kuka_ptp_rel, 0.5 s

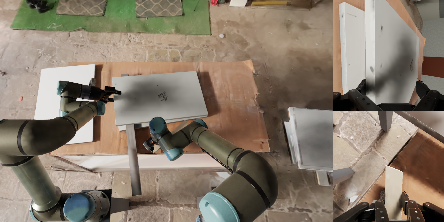R joints 122 -79 124 -135 -90 84, 314 6 34, 0 0 -100, 78 62 0, 31. L joints 88 -60 111 -156 -145 163, 585 245 108, 12 -83 -54, 8 -54 84, 88. Camera 7 -13 1176, 41 -2 -91, -3 -100 1

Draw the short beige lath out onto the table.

R: PTP_REL {A1 0.49, A2 2.43, A3 0.48, A4 -2.82, A5 0.06, A6 3.31}
R: GRIP(0.0)
L: GRIP(87.5)
